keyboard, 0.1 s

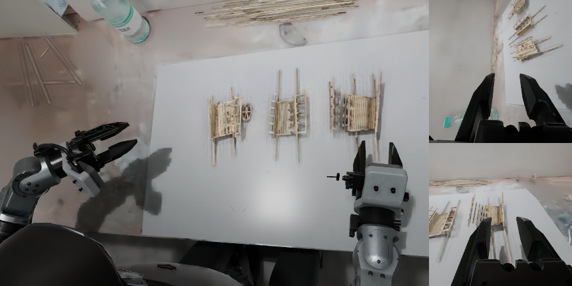R 85 591 94, 13 31 94, 99 2 -14, 34. L -327 519 128, 82 38 43, -7 81 -58, 34. Camera 685, -30 94 19, 95 30 0

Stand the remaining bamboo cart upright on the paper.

esc
